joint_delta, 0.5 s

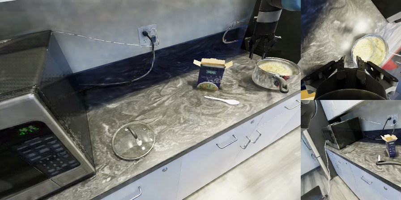R joints -210 -50 58 -96 -97 25, 702 -282 138, -10 -7 -99, -81 -57 13, 38. Camera 341 467 492, 68 -30 -67, -47 -88 -8

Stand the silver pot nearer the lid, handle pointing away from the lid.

R493507516481500507499
